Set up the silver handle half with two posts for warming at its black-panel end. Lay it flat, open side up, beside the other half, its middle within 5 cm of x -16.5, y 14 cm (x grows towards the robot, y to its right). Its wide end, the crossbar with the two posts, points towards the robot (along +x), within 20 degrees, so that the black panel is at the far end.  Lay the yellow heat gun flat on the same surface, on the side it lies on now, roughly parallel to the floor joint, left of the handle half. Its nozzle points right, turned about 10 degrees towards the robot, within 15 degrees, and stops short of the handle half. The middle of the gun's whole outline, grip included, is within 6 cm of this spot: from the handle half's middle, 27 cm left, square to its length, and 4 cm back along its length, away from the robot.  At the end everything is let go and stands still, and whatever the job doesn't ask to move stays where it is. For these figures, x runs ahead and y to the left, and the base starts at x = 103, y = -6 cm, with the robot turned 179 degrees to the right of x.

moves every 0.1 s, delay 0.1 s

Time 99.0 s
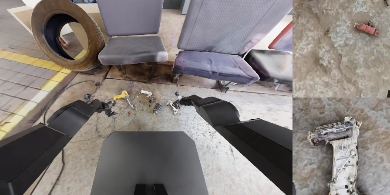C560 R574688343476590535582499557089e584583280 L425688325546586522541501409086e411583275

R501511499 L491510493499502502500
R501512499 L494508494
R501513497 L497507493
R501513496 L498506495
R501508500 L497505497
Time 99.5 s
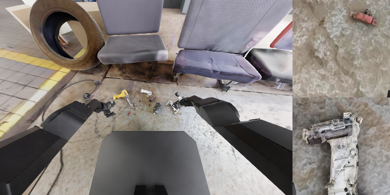C560 R575689342476590535583500556089e584583280 L423687324544588519539500408086e408583272

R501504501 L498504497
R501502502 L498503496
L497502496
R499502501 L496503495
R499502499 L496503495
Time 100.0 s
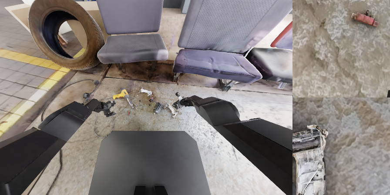C560 R575689342476590536583500556089e584583280 L423686324544588519538501408086e407583271

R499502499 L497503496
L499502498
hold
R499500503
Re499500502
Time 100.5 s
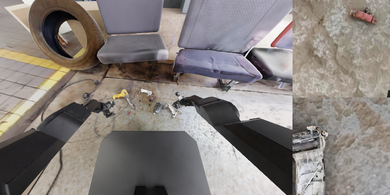C560 R575688343476590536583499556089e584583281 L423687323544588519539501408086e406583270

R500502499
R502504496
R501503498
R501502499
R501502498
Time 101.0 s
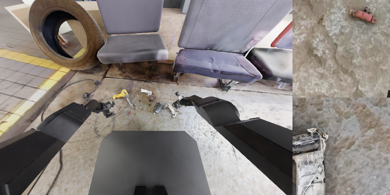C560 R575688343476590536583500556089e584583281 L423687323544588519539501408086e406583270

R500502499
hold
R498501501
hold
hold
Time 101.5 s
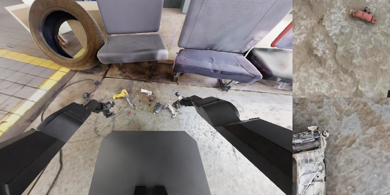C560 R575688343476590536583500556089e584583281 L423687323544588519539501408086e406583270

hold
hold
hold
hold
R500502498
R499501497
